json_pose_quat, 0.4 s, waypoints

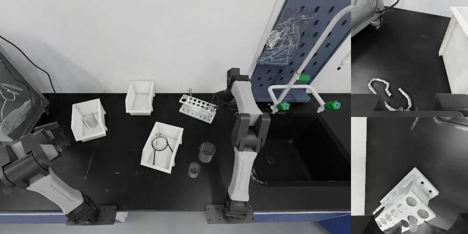R 508 -279 140, 38 6 -92, -89 -26 -38, 36. L 357 543 19, 80 32 -51, 37 -93 0, 22. Camera -112 -64 812, 62 0 -78, -1 -100 0
{"right": {"position": [0.508, -0.279, 0.140], "rotation": [0.143, -0.782, 0.592, -0.135], "gripper": 0.036}, "left": {"position": [0.357, 0.543, 0.019], "rotation": [0.092, -0.853, -0.162, -0.487], "gripper": 0.022}}

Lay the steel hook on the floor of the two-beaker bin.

{"right": {"position": [0.511, -0.273, 0.127], "rotation": [0.135, -0.778, 0.597, -0.142]}, "left": {"position": [0.369, 0.548, 0.011], "rotation": [0.095, -0.850, -0.161, -0.492]}}
